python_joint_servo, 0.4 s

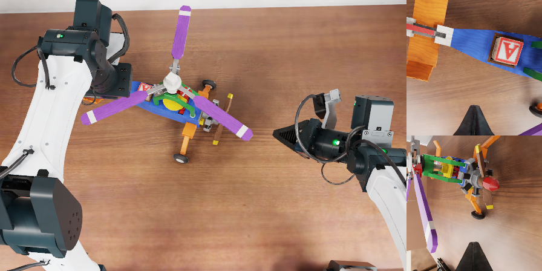R joints -5 75 42 -23 -52 26, 301 -140 173, 42 76 -49, 0 -54 -84, 0. L joints -7 108 100 -68 0 0, 408 201 185, 24 -3 -97, -11 -99 0, 0. Camera 24 20 904, 36 0 -93, -3 -100 -1
right.servo_j([-0.090, 1.300, 0.737, -0.393, -0.914, 0.458])
right.gripper.move(0.000)
left.servo_j([-0.116, 1.876, 1.747, -1.191, -0.001, 0.000])
left.gripper.move(0.000)

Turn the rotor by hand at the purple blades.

left.servo_j([-0.158, 1.685, 1.494, -1.105, -0.006, 0.002])
